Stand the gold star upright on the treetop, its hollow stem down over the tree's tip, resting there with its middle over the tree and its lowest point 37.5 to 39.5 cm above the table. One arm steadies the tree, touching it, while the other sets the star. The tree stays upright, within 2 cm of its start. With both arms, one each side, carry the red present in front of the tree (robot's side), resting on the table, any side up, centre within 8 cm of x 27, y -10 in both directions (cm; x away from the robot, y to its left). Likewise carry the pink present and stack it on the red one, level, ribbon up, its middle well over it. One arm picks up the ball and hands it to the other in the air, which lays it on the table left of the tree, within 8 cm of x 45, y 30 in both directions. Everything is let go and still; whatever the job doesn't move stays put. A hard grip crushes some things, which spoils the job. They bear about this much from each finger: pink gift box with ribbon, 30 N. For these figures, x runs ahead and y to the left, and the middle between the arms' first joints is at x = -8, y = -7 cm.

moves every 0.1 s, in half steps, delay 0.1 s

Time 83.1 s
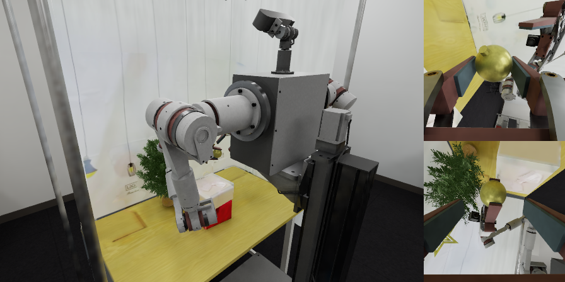C520 R517604534433556450569520430078e605624526 L511616529576533555535407507047e480626411

R531468528
R507492511
hold
hold
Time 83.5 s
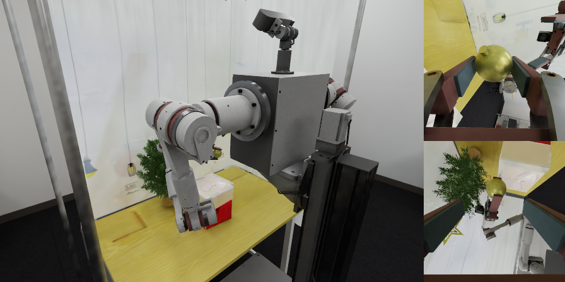C520 R521600538433556452568521430078e606622532 L511616529576533555535407507047e478626411

L493506489497502503490e491500498
L477520462494510510490e470500496
L454534430486518520490e441496493
L426540404481520529490e417492490
L402540387479522535490e402486486
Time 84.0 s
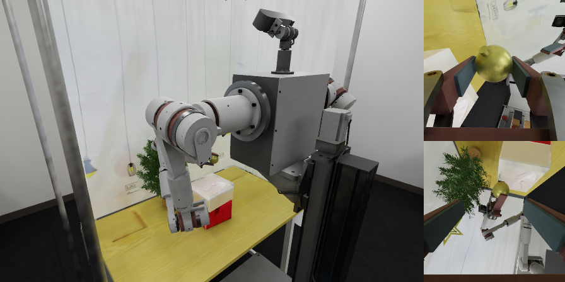C520 R521600538433556452568521430078e606622532 L502623515577549542549413510047e468625410

L384536377475524536490e395478488
L375526378474520538490e400472489
L382514391477516533490e412472487
L406504413481512526490e432476488
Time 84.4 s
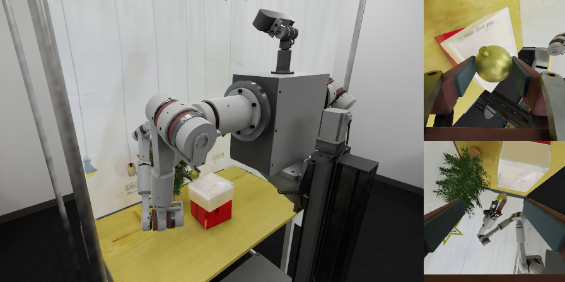C520 R521600538433556452568521430078e606622532 L477629488565574518572432515047e450621407

L440498447489506517490e458484494
L476498482498502506490e485494496
L496500499
hold
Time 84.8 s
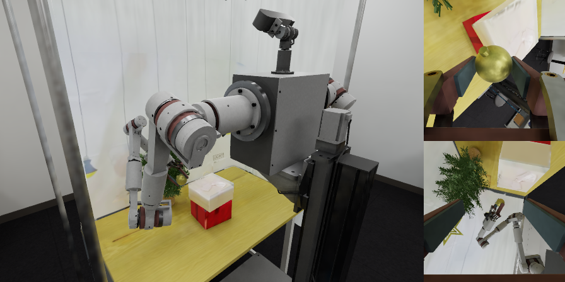C520 R521600538433556452568521430078e606622532 L469629481560579513577438516047e442618406

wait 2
L493508505499496502490e500500500
L476526516495488506490e501502498
L450552529493480512490e502502494
L425576534490472515490e503504490
